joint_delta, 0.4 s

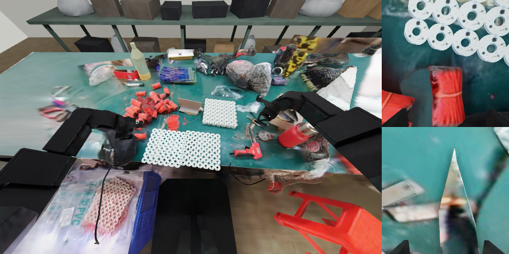R joints -41 43 43 -51 -43 45 59, 596 -404 72, 12 11 -99, 70 -71 1, 52. L joints 16 -42 -15 87 15 -75 -47, 482 313 90, 19 -24 -95, -98 -7 -17, 58. Torso joints 40. Base. Camera 220 23 598, 50 0 -86, 0 -100 0

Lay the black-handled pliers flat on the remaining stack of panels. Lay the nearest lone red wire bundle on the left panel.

R500500500500500500500501 L527492469453516492505501 B500500500
